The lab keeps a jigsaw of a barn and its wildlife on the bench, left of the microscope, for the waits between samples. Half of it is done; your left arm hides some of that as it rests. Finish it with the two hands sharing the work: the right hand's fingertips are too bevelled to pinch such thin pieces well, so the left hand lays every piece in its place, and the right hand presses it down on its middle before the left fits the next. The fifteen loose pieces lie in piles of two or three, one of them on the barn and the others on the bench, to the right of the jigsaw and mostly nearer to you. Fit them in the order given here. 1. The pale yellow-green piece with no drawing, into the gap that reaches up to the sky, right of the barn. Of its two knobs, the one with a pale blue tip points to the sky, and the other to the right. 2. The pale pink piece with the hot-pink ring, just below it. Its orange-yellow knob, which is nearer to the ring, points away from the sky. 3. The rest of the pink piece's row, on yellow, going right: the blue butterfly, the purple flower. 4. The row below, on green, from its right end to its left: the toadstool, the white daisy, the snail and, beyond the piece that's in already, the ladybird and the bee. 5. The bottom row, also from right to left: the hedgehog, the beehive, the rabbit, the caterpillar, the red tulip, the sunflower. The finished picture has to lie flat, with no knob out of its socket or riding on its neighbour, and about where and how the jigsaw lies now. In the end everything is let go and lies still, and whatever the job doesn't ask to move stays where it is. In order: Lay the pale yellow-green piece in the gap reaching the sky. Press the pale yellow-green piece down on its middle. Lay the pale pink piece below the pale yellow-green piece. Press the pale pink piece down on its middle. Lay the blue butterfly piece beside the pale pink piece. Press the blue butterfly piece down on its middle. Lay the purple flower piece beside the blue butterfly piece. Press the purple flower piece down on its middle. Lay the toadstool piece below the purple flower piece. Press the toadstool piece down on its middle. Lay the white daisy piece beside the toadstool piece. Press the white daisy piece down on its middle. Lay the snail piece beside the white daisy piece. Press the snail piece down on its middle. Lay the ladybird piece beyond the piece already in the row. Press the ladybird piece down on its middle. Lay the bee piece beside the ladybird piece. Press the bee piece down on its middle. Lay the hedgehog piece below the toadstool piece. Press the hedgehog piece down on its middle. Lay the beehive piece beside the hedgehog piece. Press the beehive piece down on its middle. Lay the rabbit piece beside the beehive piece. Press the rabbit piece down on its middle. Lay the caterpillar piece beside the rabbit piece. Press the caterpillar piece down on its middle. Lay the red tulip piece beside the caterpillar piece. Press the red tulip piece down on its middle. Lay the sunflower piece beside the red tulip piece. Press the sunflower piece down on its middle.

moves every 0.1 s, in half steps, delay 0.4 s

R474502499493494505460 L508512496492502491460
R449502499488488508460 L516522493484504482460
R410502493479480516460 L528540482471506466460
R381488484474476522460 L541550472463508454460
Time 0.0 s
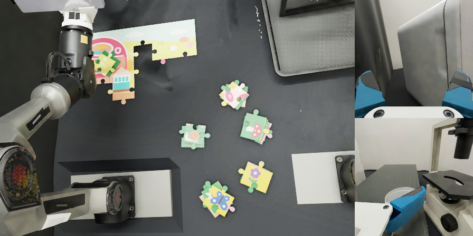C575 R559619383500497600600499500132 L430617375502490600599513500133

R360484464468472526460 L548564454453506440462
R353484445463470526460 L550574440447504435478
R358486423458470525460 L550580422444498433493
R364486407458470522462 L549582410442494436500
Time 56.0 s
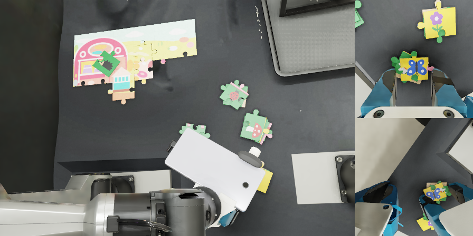C575 R503668217477597501438485577000 L488670242510599502585493448060

hold
hold
hold
L497504497500500503500
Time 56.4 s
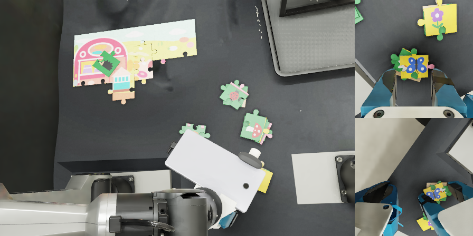C575 R503668217477597501438485577000 L488670241508600501586493449060

L495510493501500508500
L495512493499500510500
L496512492499498510500
L498510493499498507500
L498508493
L499506494
L499504494500500503500
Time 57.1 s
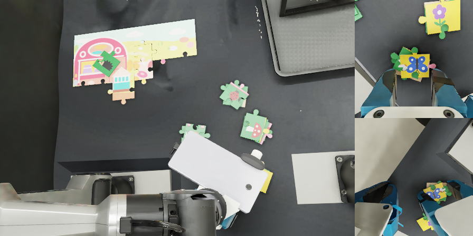C575 R503668217477597501438485577000 L487671240504600501586497449060

L498502496
L500502497
hold
hold
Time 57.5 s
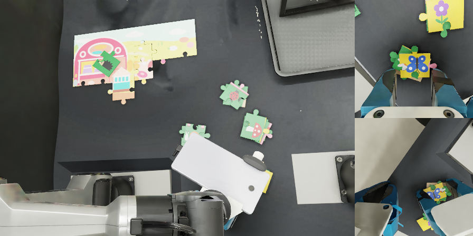C575 R503668217477597501438485577000 L487672239502600500586499449060

L500500497499498502483
L500500500499498502483
L500500500500500500491
L500500500500500500495
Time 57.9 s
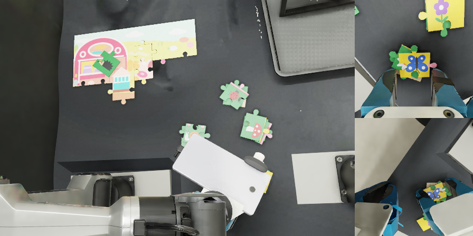C575 R503668217477597501438485577000 L487672239501600500586499449060

L500500500500500500495
L500500500500500500495
L502498501500500497505
L503494500
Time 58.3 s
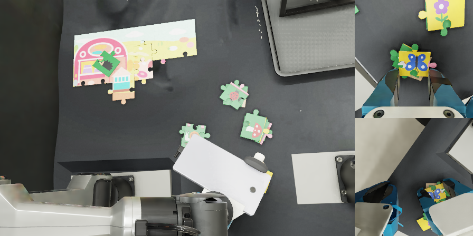C575 R503668217477597501438485577000 L487672239500600500586500449049

L506484499499500492500
L510472498499500486500
L517458504499498479500
L521450512499494476500
L524452525499488479500
L526458537500484482500
L520470538500484487500
L516478534501486490500
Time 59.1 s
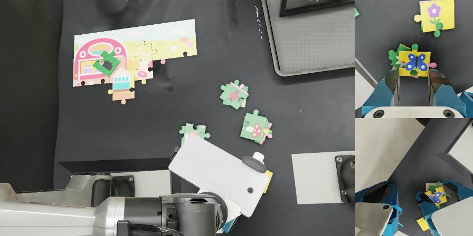C575 R503668217477597501438485577000 L489668239508600500586493449049

L510486522502492494500
L507490514
L504492508
L503494505
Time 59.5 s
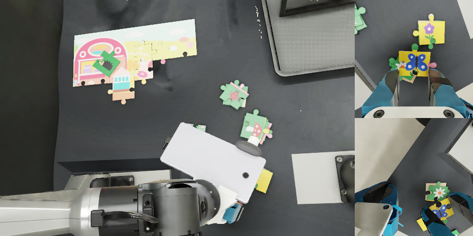C575 R503668217477597501438485577000 L492663243516599501589486456049

L502494507
L503494505
L503494505
L502496507
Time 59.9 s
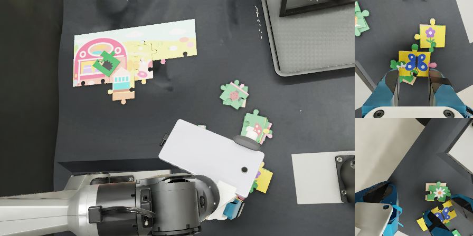C575 R503668217477597501438485577000 L492662245516599501590485458049

L502498504
L502498504
hold
hold
hold
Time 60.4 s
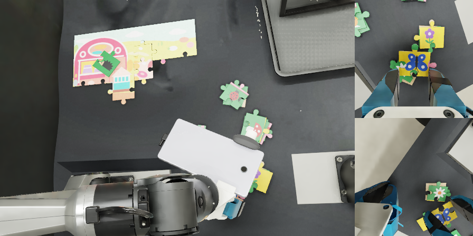C575 R503668217477597501438485577000 L492662245517598501590485459049

hold
L505486509498488493500
L510472519496476486500
L516464540493446484500
L519466555488424483500
L519474568484410484500
L515480575485406487500
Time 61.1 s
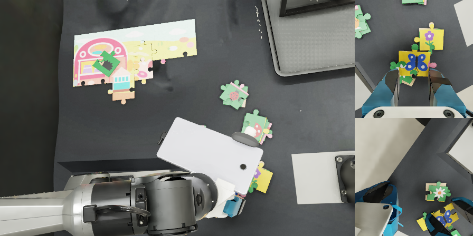C575 R503668217477597501438485577000 L493660246519598502591483462049

L514484580485406487500
L513486581485406487500
L508492585482406487500
L505496585482404487500
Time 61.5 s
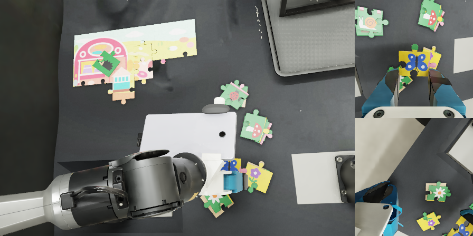C575 R503668217477597501438485577000 L495656255525597506597475502049

L501500587482404487500
L498500587482404487500
L491502589483406486500
L487504591485406487500
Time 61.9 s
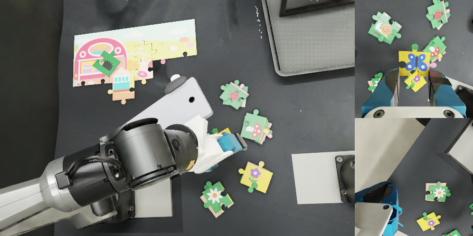C575 R503668217477597501438485577000 L495653268526596512580472553049

L481506588485406487500
L478506589485404487500
L471506588486404486500
L468508588486404486500
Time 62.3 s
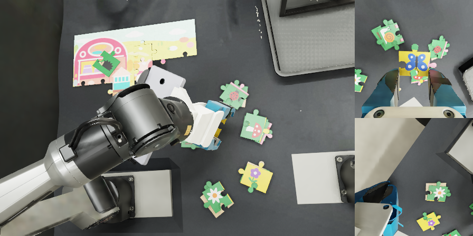C575 R503668217477597501438485577000 L493653282524596516539475589049

L461510587487406484500
L458512585489406485500
L451514581489406485500
L446516580489404485500
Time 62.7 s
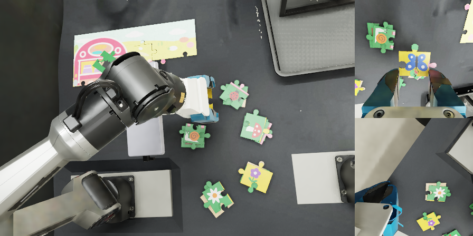C575 R503668217477597501438485577000 L488654295519596520486483598049

R490486502491508505500 L443518578489404485500
R479472503482516509500 L440518575492404485500
R455462517470534514500 L435522571492406488500
R434454526460548516500 L430524569492406488500
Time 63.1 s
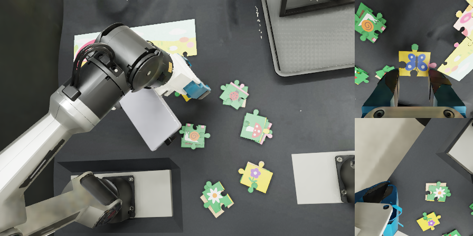C575 R503668217477597501438485577000 L479656308514597521437492577049

R416454547454560521500 L439526558491420489500
R408454561452568523500 L449526546492434491500
R404454581454572527500 L473528529491460495500
R403452594459574528500 L490532518488480498500
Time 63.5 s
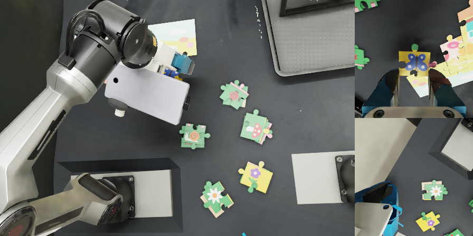C575 R499665220474596496448489585000 L468659319508597521406500533049

R411452610464572530500 L501532511487492500500
R419450620469570531500 L503530505487496500500
R432452631474566531500 L507522501490498499500
R443454637479566532500 L507518498491500498500
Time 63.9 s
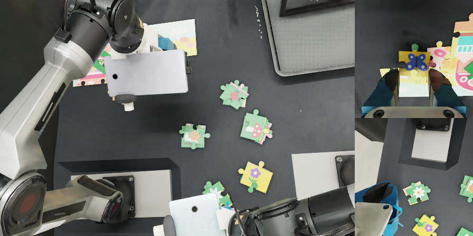C575 R485660232460591487485507599000 L459664325503598517400504499049

R457458642483564530500 L507514498494500498500
R468460648486564530500 L507510498
R481468635489558525500 L507508498
R490474624492550522500 L507506498
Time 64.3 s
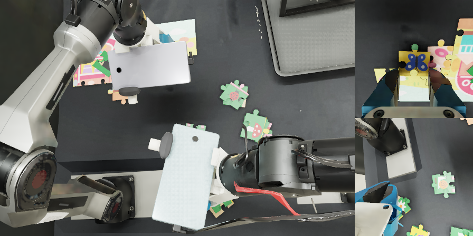C575 R474656252444582493522524595000 L458668327502599513400503496049

R495488590494536513500 L507506498
R497498563494526508500 L507504498
R497500534496514505500 L504502498
R497498519497508503500
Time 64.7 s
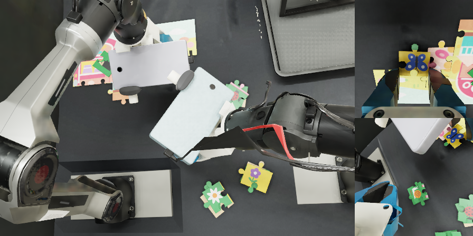C575 R470653274435575508549534580000 L458668327502599511400503496049

R495494509
R495494506
R495494506
R495492506
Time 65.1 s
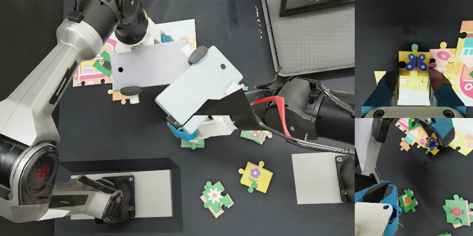C575 R471654283434573515558538572000 L459669327503599511400504496049

R496494505
R497496503
R497496503
hold
hold
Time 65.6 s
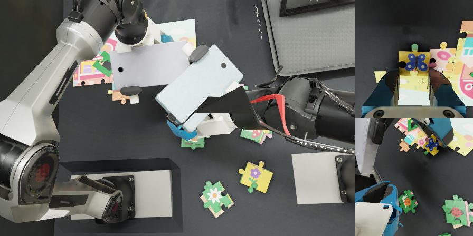C575 R470653284433573515558538572000 L459669327503599511400504496049

hold
hold
L500500500502496501500
L500498500503492500500
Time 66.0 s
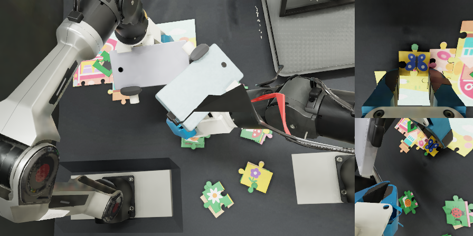C575 R470653284433573516559539571000 L459669327503599511400504496049

L498500499503492500500
L497502500500496500500
L499504504500498500500
L499506507497498500500
L501508506494498501500
L501506506
L501502506496498499500
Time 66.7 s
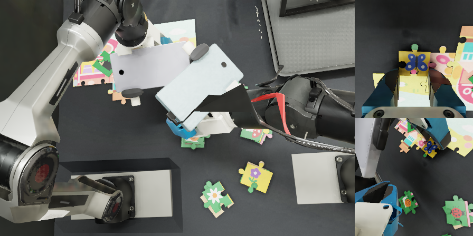C575 R470653284433573516559539571000 L459670326503600509400503493049

L497502503
hold
hold
hold
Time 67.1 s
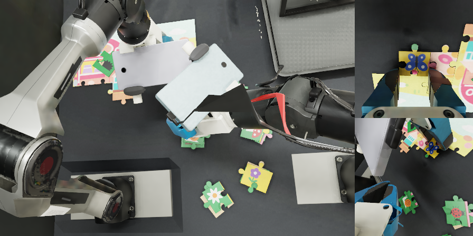C575 R470653284433573516559539571000 L459671326503600508400503492049

hold
hold
hold
hold
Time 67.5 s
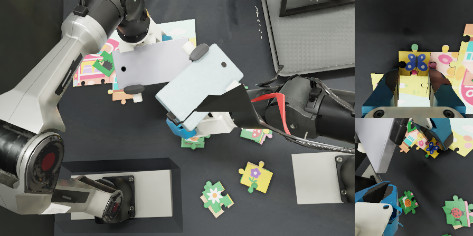C575 R470653284433573516559539571000 L459672327503600507400503492049

hold
hold
hold
L500502500498500499514
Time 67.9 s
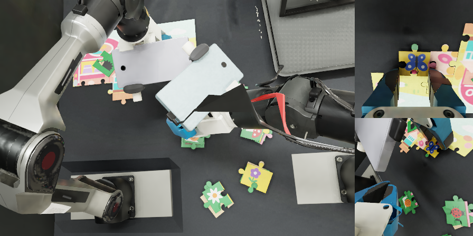C575 R470653284433573516559539571000 L459672327503600507400503492049

L500502500498500499506
hold
hold
hold
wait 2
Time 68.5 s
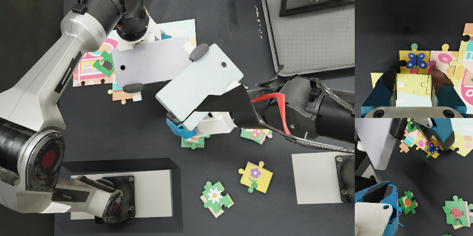C575 R470653284433573516559539571000 L459672327503600506400504492056

L500496500
L502494501503500500500
L502484504506500499500
L501478506507500498500
L488466514511494496500
L475456521515490494500
L439454530515478494500
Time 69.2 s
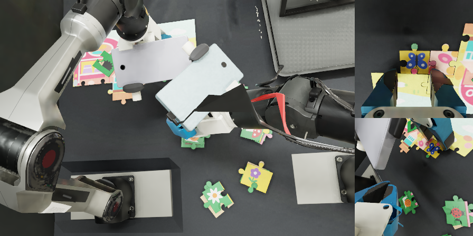C575 R470653284433573516559539571000 L459671327503600506400504492055

L411456538515468494500
L381466536514460496500
L367470535514456496500
L359474526513452497500
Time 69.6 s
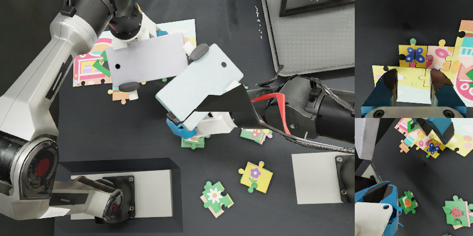C575 R470653284433573516559539571000 L456667329505599511401506488055

L357478516510452498500
L357482506510454498500
L355482499511454499500
L356482492513454500500
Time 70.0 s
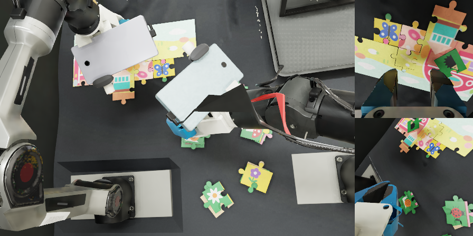C575 R470653284433573516559539571000 L437662333504598517406510467055

L358484483512454502500
L373488477510458501500
L390490473507462501500
L419490479507472501500
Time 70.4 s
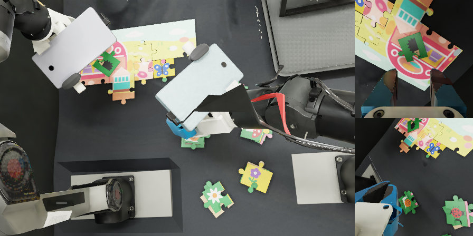C575 R470653284433573516559539571000 L413661333500598520419512443055

L439490486507480501500
L466488497507490504500
L482488506507494504500
L494488510507498504500
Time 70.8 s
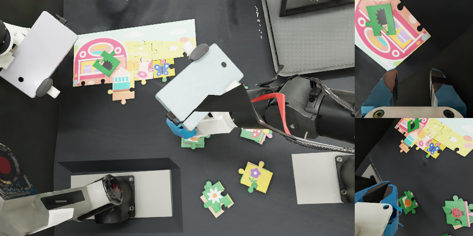C575 R470653284433573516559539571000 L392660327496598521435513425055

L495490509506500502500
L494492508
L495492509
L496492507
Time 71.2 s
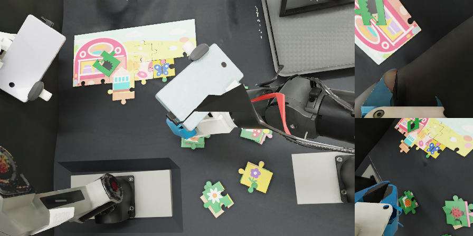C575 R470653284433573516559539571000 L387660325494597522440514421055

L498494506
L499498502
hold
hold
hold
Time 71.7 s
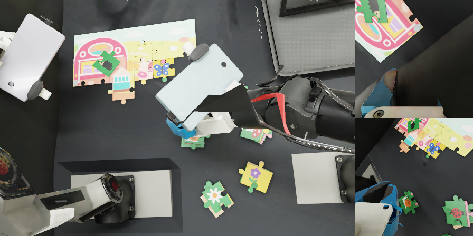C575 R470653284433573516559539571000 L387659326494597524440515422055

hold
R484496513504496495500
R468490526508492491500
R451492556511486481500
R443498578515482473500
R448514603517482464500
R456526615521480460500
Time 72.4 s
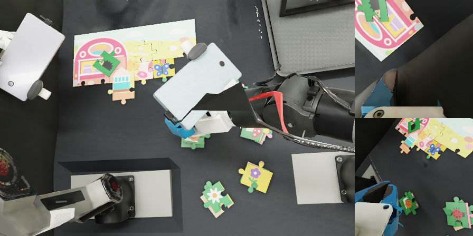C575 R468652285433573516558538572000 L387658327493597524440516422055

R476548623519484456500
R489562626516486453500
R505574606510490456500
R518580585506492461500
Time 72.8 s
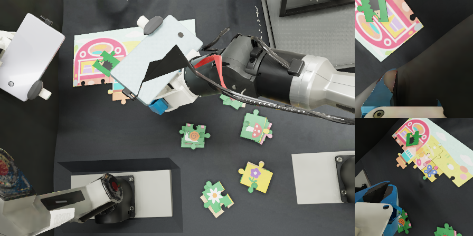C575 R458651299442580516556525579000 L387659326494597524440516422055

R521570549500494472500
R521558525499496479500
R516544508499498486500
R514538502499498489500
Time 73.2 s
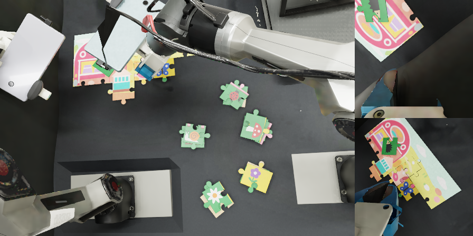C575 R454660318460590519554507584000 L387659326494597524440516422055

R513534497498498490500
R513532497496498492500
R514530496496498492500
R514528496496498492500
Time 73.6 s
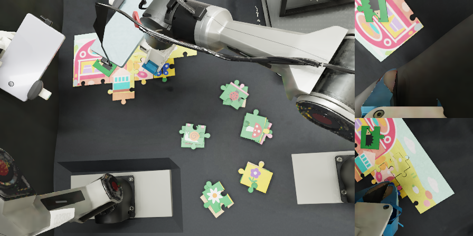C575 R456669323469593517553502585000 L387659326494597524440516422055

R514524496498500493500
R515526494498500493500
R515526494498500493500
R515526494498500493500
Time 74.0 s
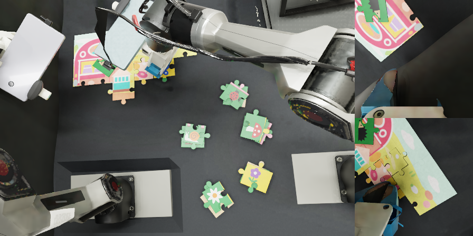C575 R457673323472595516553502585000 L387659326494597524440516422055

R515526494498500493500
R515526494498498493500
R515526494498498493500
R515526494498500493500
R511510496498500496500
R506492499501500498500
R503482500503498503500
R502472501505500504500
R497446503506500508500
R493422505510500513500
R491426505508498512500
R491440505508498509500
R493458505505500507500
R495464503503500505500
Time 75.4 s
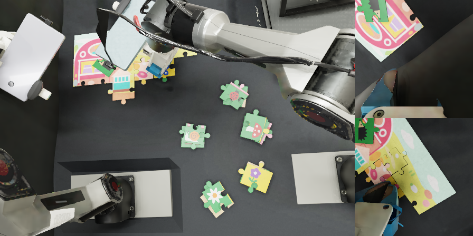C575 R458672323471594517553501585000 L387659326494597524440516422055

R493464502503500505500
R493464502503500505500
R492468504503500505500
R492476504
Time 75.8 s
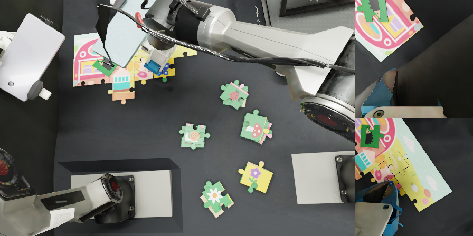C575 R457668323469593518553501585000 L387659326494597524440516422055

R495488503
hold
hold
hold
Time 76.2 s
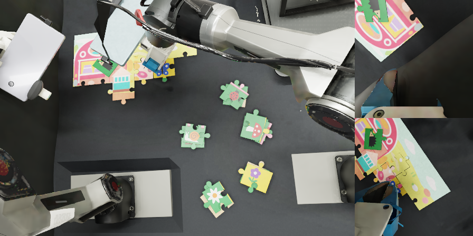C575 R457664323467592519553501585000 L387659326494597524440516422055

R499500476500496500500 L500500500500500500508
R496498455500492497500 L500500500500500500508
R498496415499484494500 L518492510502514504505
R498498384498478493500 L534486518501528508500
R510500360498472490500 L570484532501556514500
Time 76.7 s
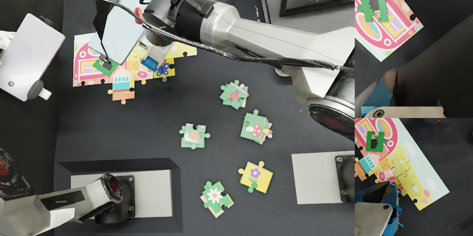C575 R456663323467592520552501585000 L387659326494597524440516422056

R518500351497470487500 L599484541500576518500
R530502348497468487500 L616486539501590521500
R540502349499468486500 L620490535499594523500
R553504352499468486500 L619494526501596524500
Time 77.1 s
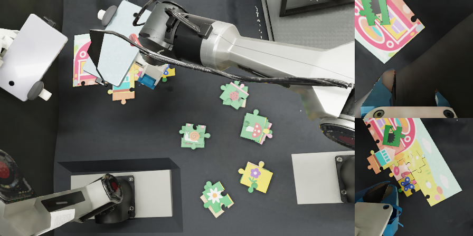C575 R455661310466593517544500590000 L390657328494596526433515427062

R562506357502468486500 L620496522501594524500
R574506364502466486500 L620496512502594523500
R583508369502464486500 L620496506502594523500
R595510376504464485500 L620498496504594524500
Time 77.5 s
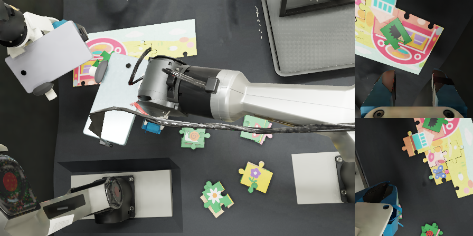C575 R458659285469594510526498596000 L409655334498596528406508468062

R605512384504464485500 L621500492504594524500
R617514394507462485500 L621500483504594524500
R625516404507460485500 L619500479505594522500
R635520420510458485500 L617502470506594524500
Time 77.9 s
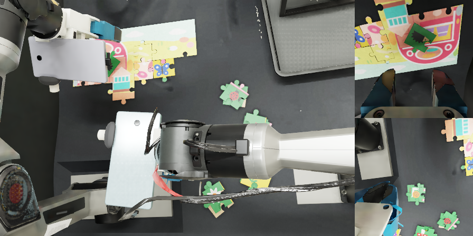C575 R469658262473596505506496600000 L430655336503596528402497520062

R642522433512456486500 L614506463506596524500
R649526452513454487500 L611508454508594522500
R655528468516452487500 L606506451508594522500
R641532490515456489500 L601506444509594523500
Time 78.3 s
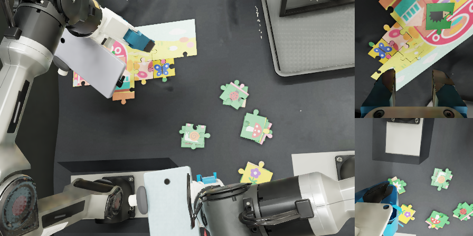C575 R487658244478597503483493598000 L451655333508596527427487567062

R625532506516460490500 L600506440510594522500
R594528516514468493500 L593508432510594522500
R570524519512476495500 L591510428510594522500
R541516516507486495500 L585510423512594520500
